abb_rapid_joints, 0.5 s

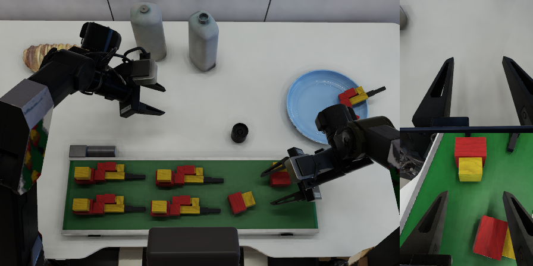R joints 10 104 -51 45 54 -98, 179 -162 79, -24 78 -57, 96 29 0, 57. L joints -20 126 -95 37 -46 61, 371 78 84, 1 -76 -65, -100 -1 0, 53. Camera 1 2 865, 35 -2 -94, 0 -100 2
T_ROB_R: MoveAbsJ [9.9,104.4,-50.9,45.3,54.1,-98.2], vmax, fine, tool0;
T_ROB_R: g_MoveTo 57.4;
T_ROB_L: MoveAbsJ [-20.4,126.2,-94.8,37.2,-46.1,60.8], vmax, fine, tool0;
T_ROB_L: g_MoveTo 53.4;

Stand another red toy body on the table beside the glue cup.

T_ROB_R: MoveAbsJ [18.4,103.4,-41.5,25.6,54.6,-84.7], vmax, fine, tool0;
T_ROB_R: g_MoveTo 57.5;
T_ROB_L: g_MoveTo 54.4;
